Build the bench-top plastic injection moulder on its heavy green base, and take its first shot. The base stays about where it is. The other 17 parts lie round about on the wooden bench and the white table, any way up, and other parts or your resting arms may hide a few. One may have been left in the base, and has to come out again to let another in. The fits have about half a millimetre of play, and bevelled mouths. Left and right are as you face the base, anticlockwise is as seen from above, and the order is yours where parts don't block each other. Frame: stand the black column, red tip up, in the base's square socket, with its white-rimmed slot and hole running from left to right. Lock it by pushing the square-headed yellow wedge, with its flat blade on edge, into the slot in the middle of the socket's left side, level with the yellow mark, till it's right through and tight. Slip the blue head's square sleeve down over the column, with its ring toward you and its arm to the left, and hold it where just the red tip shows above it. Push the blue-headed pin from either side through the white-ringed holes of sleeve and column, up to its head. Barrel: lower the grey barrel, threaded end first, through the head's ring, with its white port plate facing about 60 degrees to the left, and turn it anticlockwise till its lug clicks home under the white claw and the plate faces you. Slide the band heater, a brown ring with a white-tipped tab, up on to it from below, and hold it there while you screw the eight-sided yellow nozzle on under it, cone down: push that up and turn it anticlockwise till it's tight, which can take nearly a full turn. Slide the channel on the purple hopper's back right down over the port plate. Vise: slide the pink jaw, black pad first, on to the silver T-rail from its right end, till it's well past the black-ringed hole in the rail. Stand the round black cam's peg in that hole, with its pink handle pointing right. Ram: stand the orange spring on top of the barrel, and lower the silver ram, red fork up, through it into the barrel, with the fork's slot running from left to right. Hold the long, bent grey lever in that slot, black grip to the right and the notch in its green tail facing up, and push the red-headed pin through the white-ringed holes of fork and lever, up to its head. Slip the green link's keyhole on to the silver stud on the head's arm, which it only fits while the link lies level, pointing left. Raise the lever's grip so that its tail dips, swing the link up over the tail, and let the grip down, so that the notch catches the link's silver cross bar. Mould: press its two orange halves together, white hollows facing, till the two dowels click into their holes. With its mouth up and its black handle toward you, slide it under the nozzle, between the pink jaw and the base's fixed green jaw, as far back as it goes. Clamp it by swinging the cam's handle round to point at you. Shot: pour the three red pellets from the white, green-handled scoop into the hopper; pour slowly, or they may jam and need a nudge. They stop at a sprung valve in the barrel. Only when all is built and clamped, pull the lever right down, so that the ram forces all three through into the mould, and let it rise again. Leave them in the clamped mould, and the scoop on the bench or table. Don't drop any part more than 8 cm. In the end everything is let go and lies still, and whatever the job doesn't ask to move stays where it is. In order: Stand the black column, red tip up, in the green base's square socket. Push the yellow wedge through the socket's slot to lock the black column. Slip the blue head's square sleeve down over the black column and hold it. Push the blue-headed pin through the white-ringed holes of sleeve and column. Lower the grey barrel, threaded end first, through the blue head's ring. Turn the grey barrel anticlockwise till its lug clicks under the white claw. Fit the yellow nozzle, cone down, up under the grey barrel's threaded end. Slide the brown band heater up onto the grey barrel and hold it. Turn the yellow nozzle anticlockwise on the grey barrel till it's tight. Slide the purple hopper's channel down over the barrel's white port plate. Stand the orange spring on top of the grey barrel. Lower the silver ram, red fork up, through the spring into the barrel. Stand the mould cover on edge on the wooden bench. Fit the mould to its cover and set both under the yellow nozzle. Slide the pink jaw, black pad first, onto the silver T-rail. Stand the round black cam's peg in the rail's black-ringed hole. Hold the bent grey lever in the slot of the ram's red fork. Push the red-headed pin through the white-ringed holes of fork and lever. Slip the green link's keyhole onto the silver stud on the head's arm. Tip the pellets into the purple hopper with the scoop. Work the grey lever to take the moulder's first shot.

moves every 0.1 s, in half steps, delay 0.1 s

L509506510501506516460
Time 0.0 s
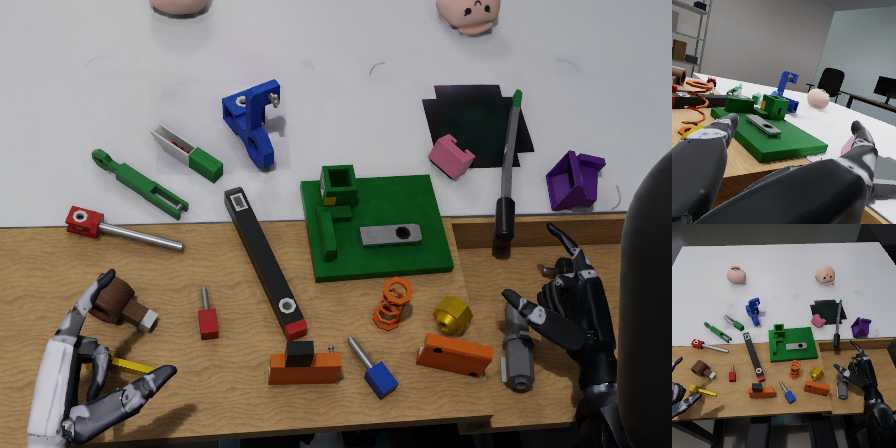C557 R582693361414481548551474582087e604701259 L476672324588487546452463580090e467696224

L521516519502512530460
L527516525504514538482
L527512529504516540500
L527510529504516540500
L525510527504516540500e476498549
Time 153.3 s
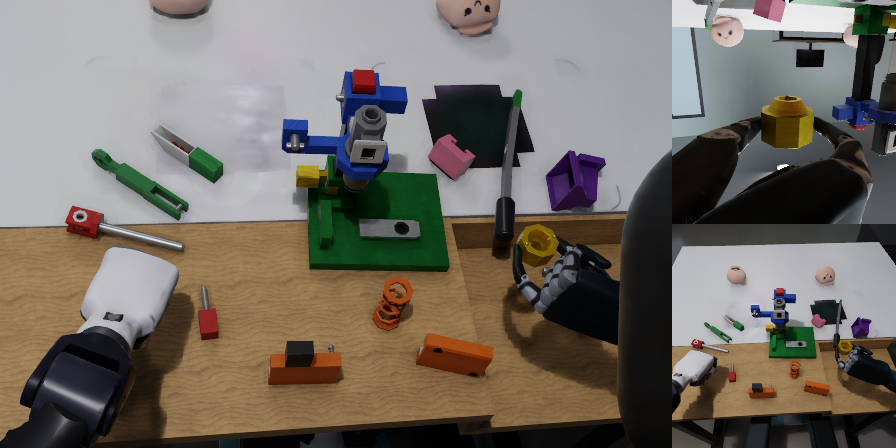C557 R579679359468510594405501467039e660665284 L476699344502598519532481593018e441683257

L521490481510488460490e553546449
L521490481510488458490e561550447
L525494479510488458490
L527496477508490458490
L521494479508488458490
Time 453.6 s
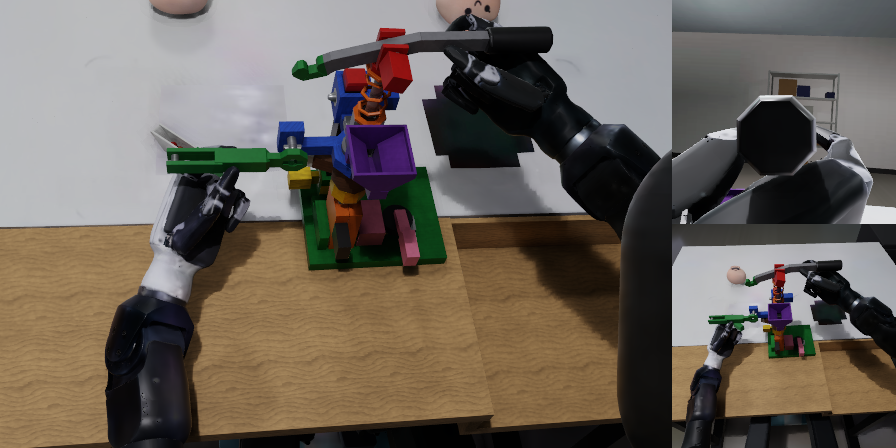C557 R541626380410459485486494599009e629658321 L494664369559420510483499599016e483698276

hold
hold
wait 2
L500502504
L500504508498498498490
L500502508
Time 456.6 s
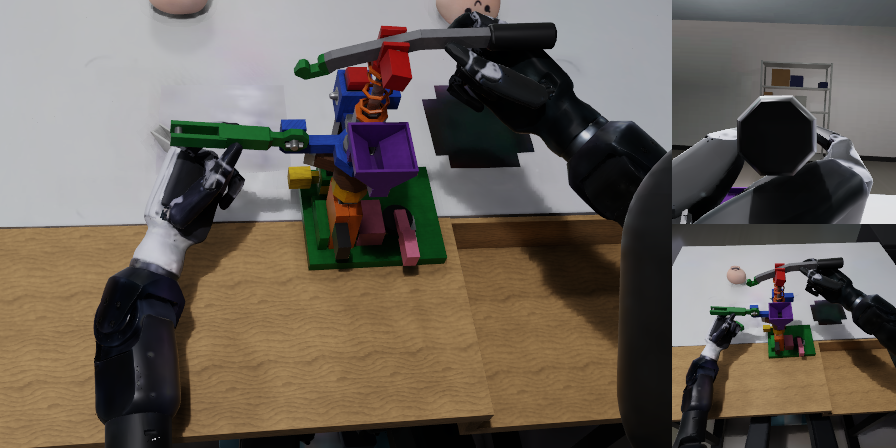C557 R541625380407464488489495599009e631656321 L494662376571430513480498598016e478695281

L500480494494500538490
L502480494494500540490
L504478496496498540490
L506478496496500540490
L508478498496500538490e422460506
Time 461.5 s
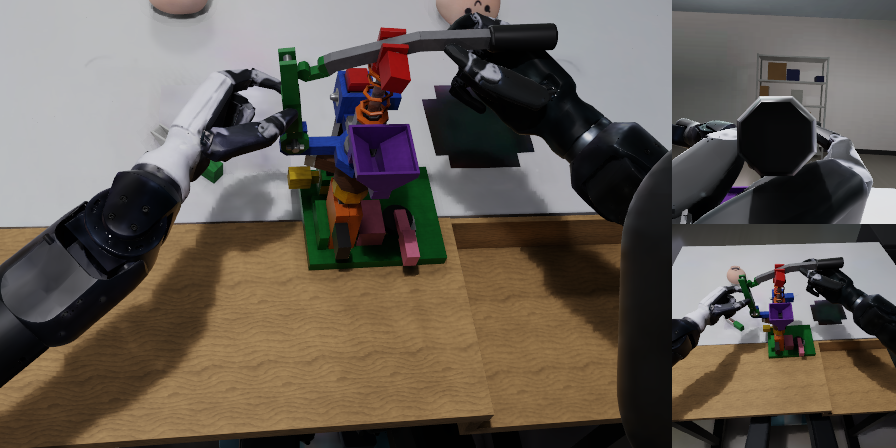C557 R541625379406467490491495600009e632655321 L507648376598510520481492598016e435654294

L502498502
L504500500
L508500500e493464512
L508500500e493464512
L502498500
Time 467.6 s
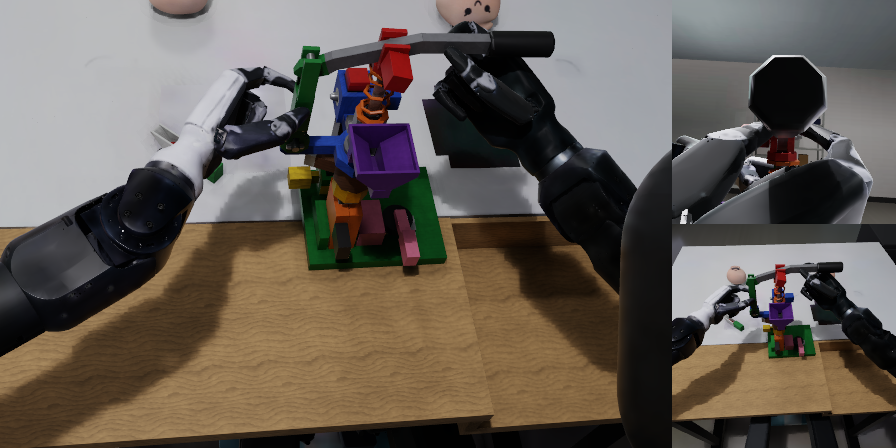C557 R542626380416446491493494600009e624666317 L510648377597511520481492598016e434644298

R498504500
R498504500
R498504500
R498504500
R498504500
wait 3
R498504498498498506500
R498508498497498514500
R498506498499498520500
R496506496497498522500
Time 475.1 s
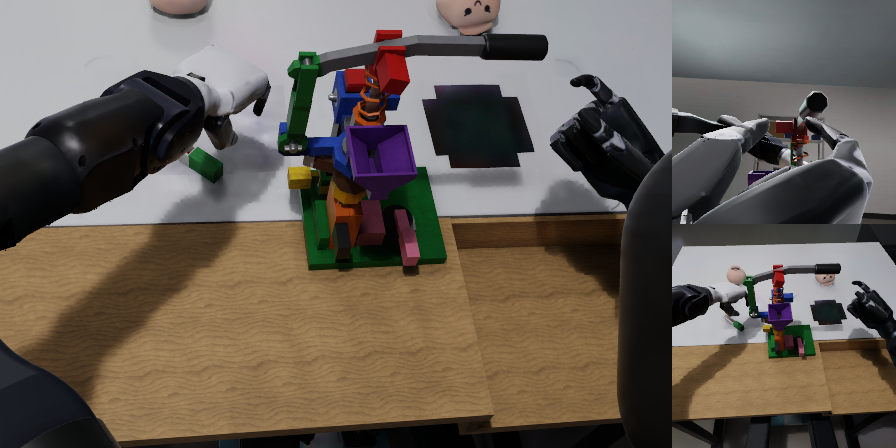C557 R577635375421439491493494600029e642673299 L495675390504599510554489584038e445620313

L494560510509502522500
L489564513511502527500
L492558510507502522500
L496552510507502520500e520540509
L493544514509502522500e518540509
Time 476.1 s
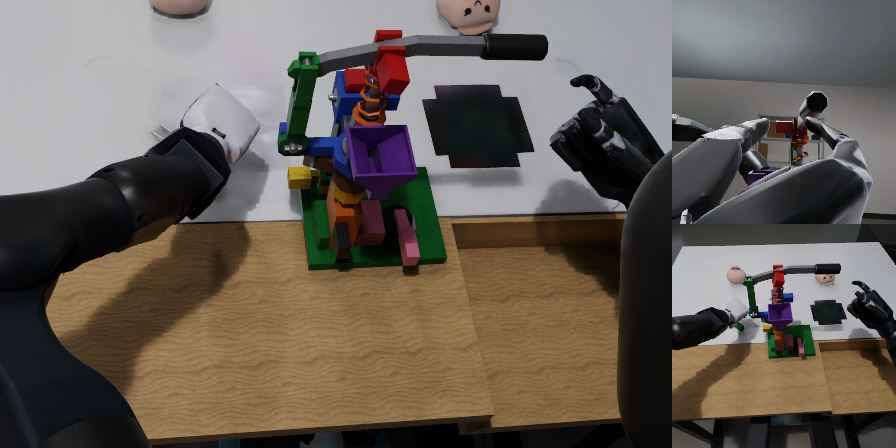C557 R577635375421439491493494600029e642673299 L488695396469592524557498582038e453631317

L505514510505502510500e512528503
L504514508505502510500e510530501
L500524504501500510500
L502524502501500510500
L502514502502500506500
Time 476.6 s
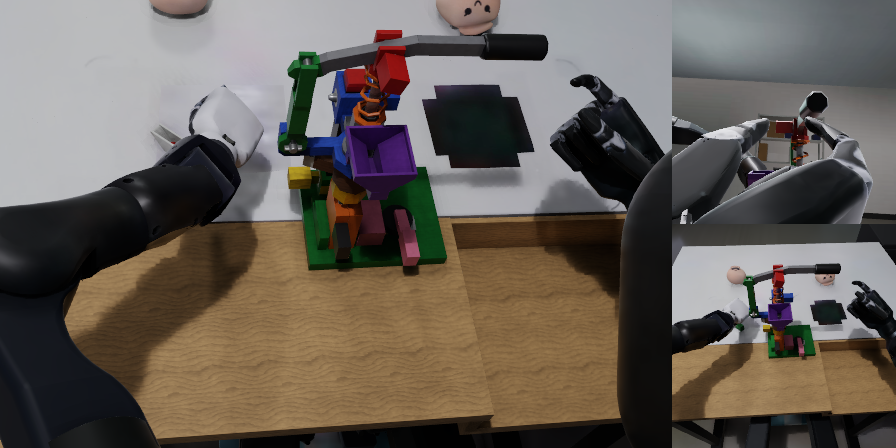C557 R577635375421439491493494600029e642673299 L488697399462588528558499581038e456635318

L504506500
L500502500
L500502500
L496518502
L494530506
L494534504
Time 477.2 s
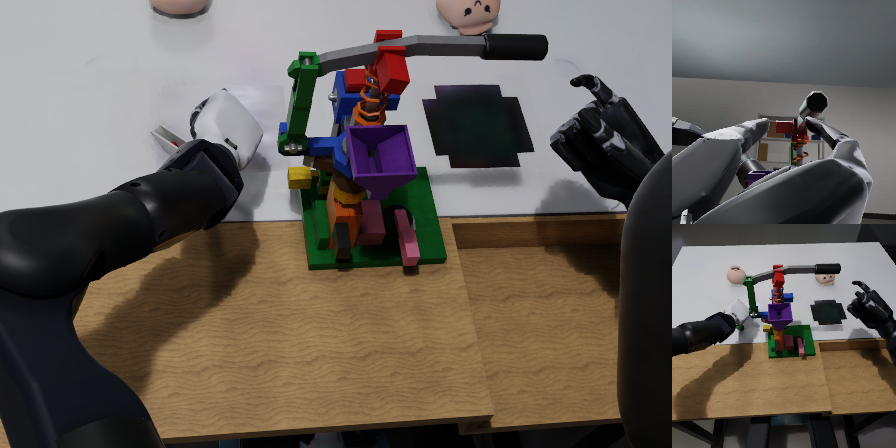C557 R577635375421439491493494600029e642673299 L487700400459587529557500582039e458637319

L500528502
L502524500e500532492
L502520502e501532490
L496528496
L494528496
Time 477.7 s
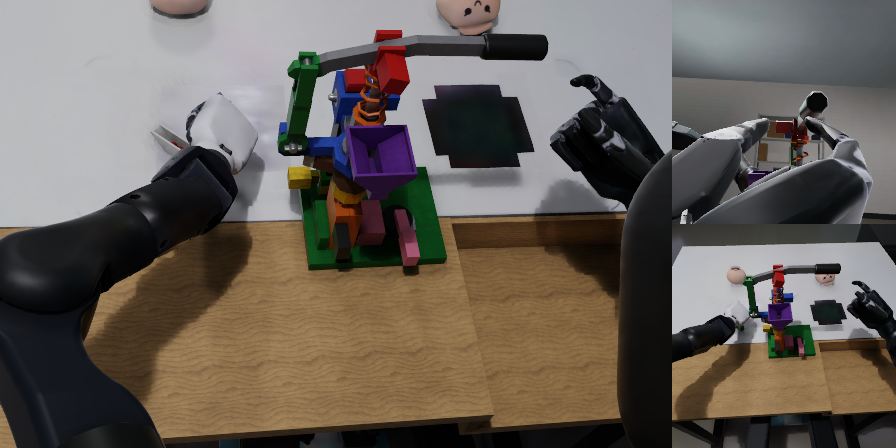C557 R577635375421439491493494600029e642673299 L486704402459586530558499582039e459643318

L498524498
L502516500
L506510500
L506504500e498512496
L506502500e496510496
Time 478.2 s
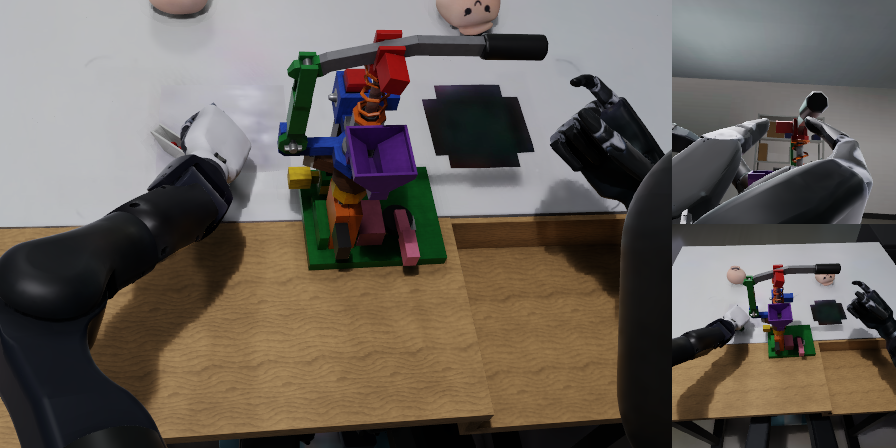C557 R577635375421439491493494600030e642673299 L484708402458586529557500582039e460645318

L504506496
L500506494
L502500498
hold
hold
hold
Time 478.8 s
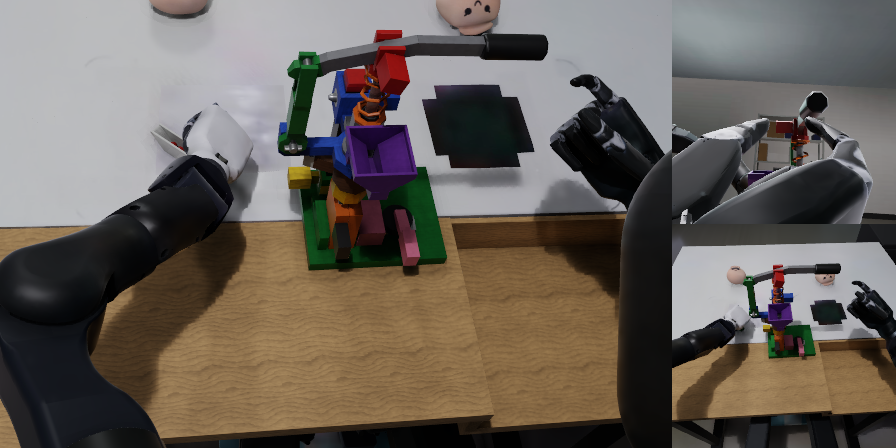C557 R577635375421439491493494600030e642673299 L485708402459586529558500582039e460647317

hold
hold
L500500500500502500460
L500500500500502500460
L500498502502500500485
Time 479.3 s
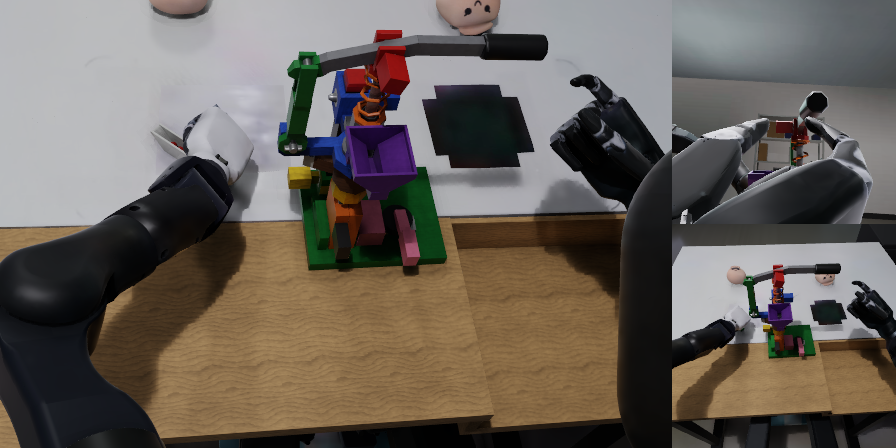C557 R577635375421439491493494600030e642673299 L485709401459587529558500581018e460647317

L500500502502500500488
L500500502502500500488
L500500500500500500488
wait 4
L500472500
L500444500
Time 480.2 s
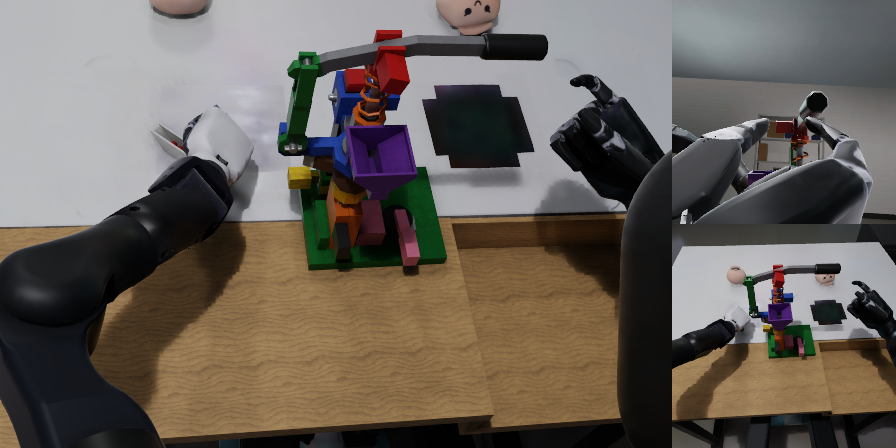C557 R577635375421439491493494600030e642673299 L485709401459587529558501581017e459646317

L504406502500504500490
L499374510
L499354514506504500490e464432494
L503350514506506500490e468436492
L504360506506506500490
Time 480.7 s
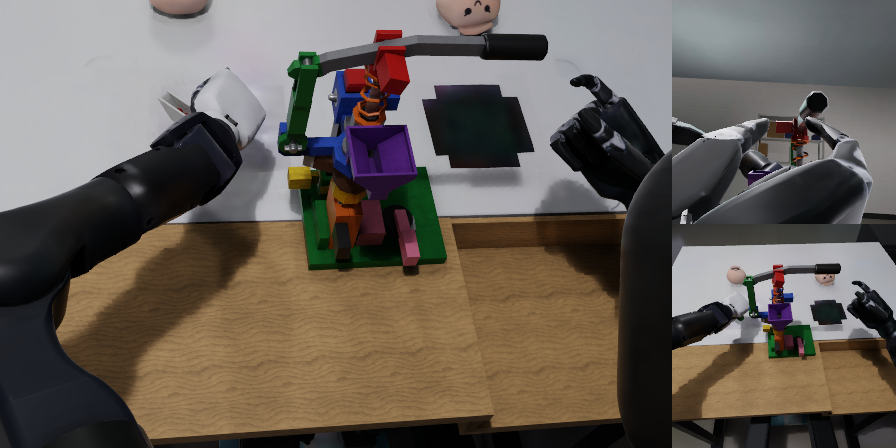C557 R577635375421439491493494600030e642673299 L488688401461587529561501579017e454635317

L502364502504506502490
L506360498504508500490
L508352500506508500490
L512350495506508500490
L517354487504508500490
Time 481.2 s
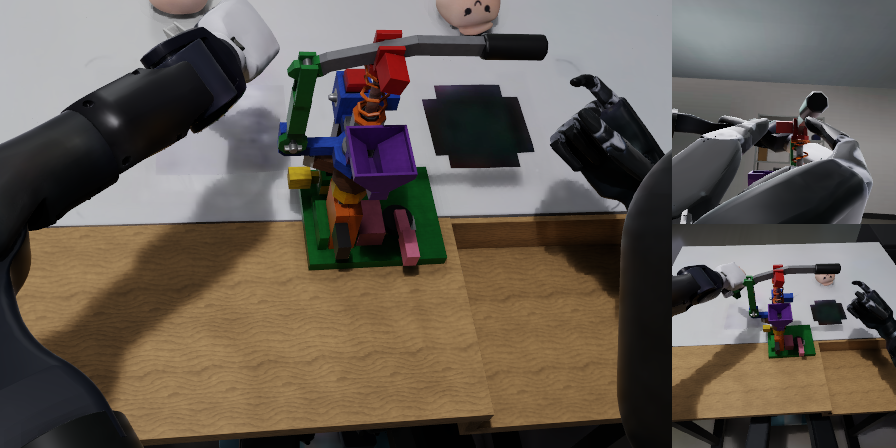C557 R577635375421439491493494600030e642673299 L490660399462587531566502575017e450619316

L525358475506510500490
L532362468506512502490e497438486
L540374452506516502490e495446484
L549388442504518500490
L545418438504518500490
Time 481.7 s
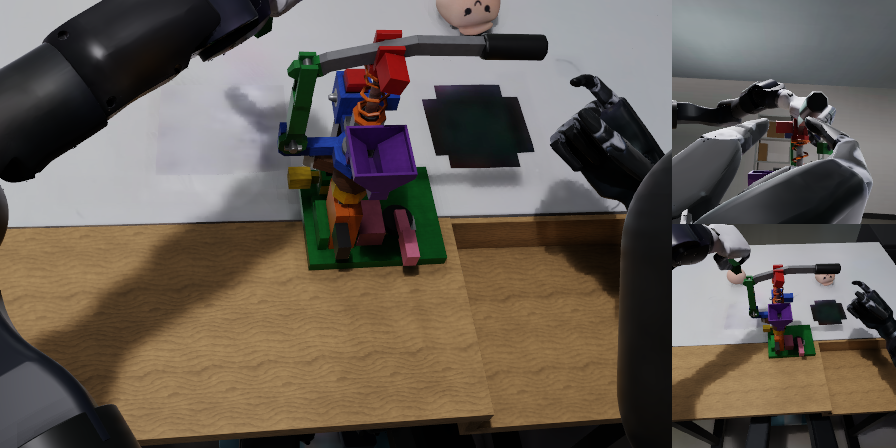C557 R577635375421439491493494600030e642673299 L498632391465587535573501569017e449605313

L539434442504516500490
L535450442502514500490
L520464461502508502490
L520472457504508500490
L527480443502510500490
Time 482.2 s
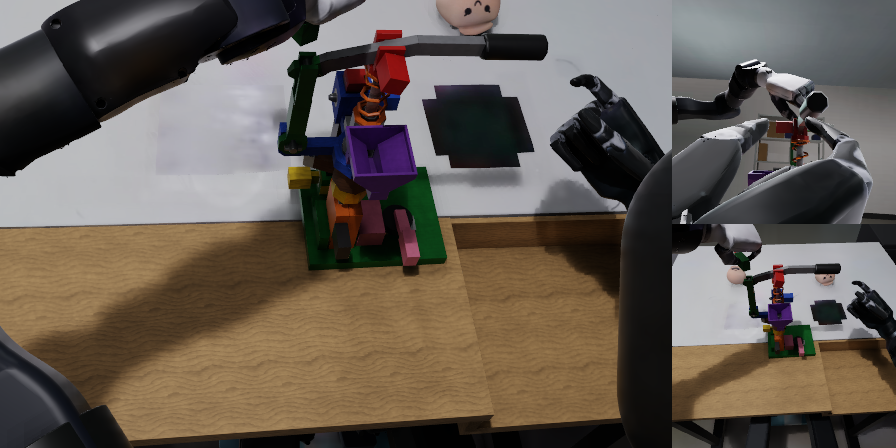C557 R577635375421439491493494600030e642673299 L507622378469586540581501559017e448599310

L531480431502514500490
L520484455502510500490
L518488453502510500490
L521494441502510500490
L530496427502514502490
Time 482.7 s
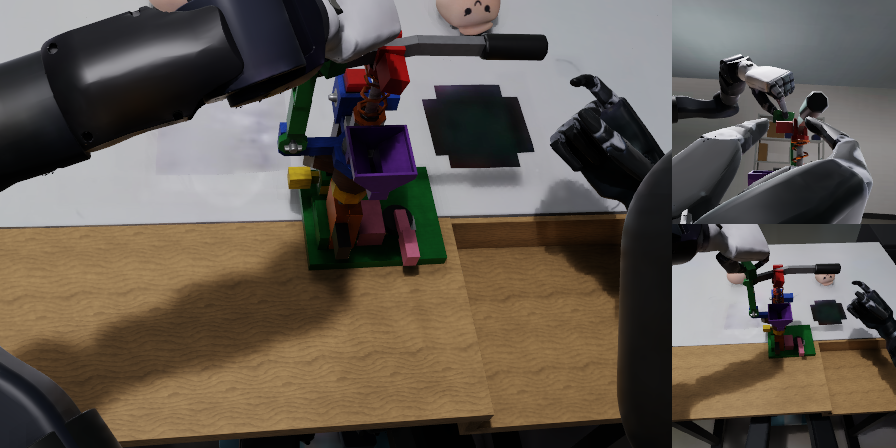C557 R577635375421439491493494600030e642673299 L514620366474586543586501551017e446597308

L518496451502510502490
L518500453500510500490e496504498
L523506443498510500490
L529514431498514500490
L520514453498510502490
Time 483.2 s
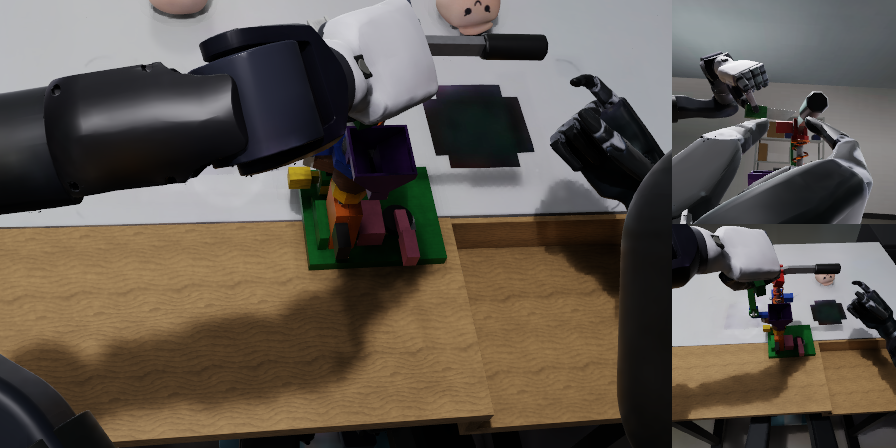C557 R577635375421439491493494600030e642673299 L520620352479586547591500541017e445596307

L524522459494508500490
L534528456490508498490
L545538446488510497490
L534528462492508500490
L535526484486504495490
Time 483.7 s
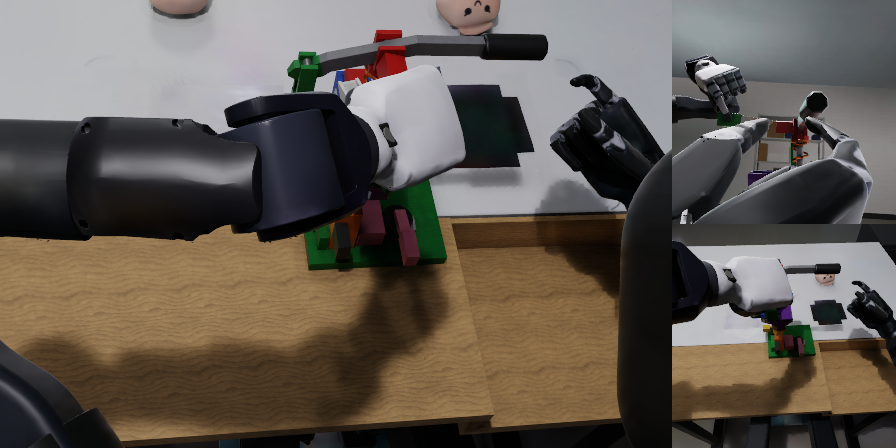C557 R577635375421439491493494600030e642673299 L527626342483589543593501536017e447597309

L538526500480498493490
L542528504480498491490
L538524502482500493490e531530530
L526518499488500495490
L520516503488498495490
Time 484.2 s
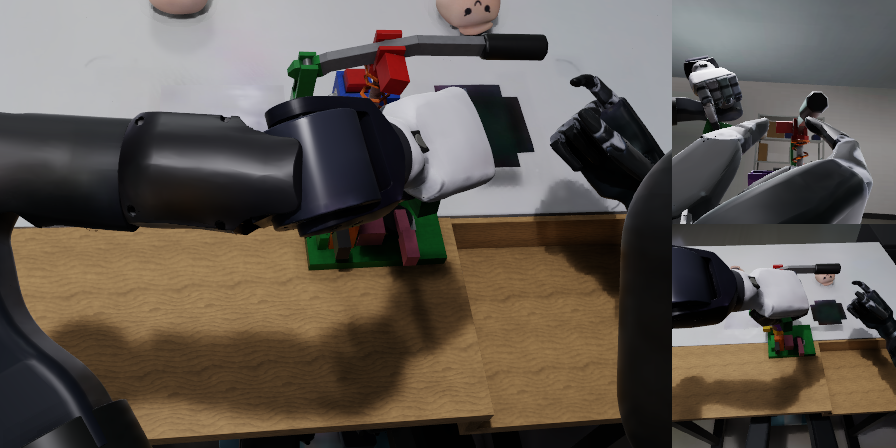C557 R577635375421439491493494600030e642673299 L534631341487594532594501535017e452601314

L514518505486498495490
L512516505486498493490
L512514505488500495490
L514512505488500493490
L514510505488500493490
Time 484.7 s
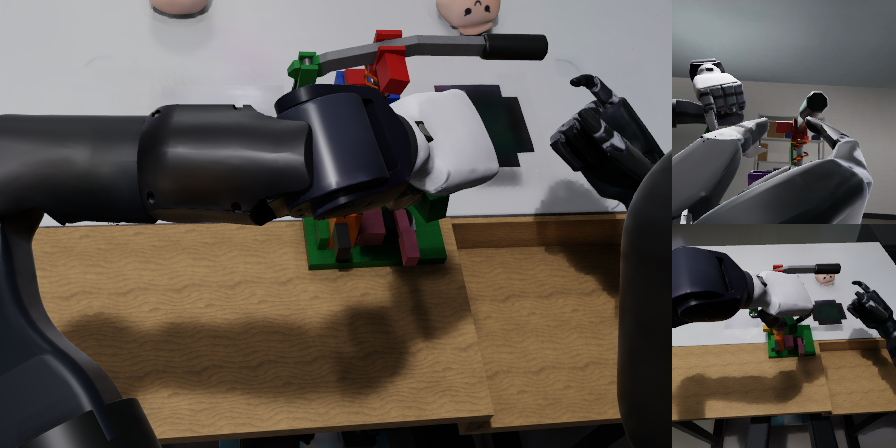C557 R577635375421439491493494600030e642673299 L536634342490597523593501538017e454605317

L512510503490500496490
L508506500494502498490
L506500498
L504498498
L504498498
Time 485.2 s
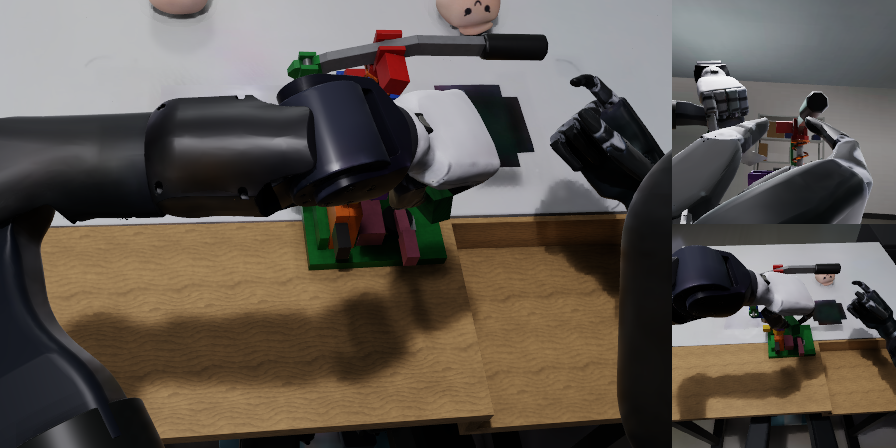C557 R577635375421439491493494600030e642673299 L538636343492598517592501538017e455607318

L504498496
L504498496
L504498498
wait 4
L500496502494498496490
L498490504489496489490
L496486508483496489490
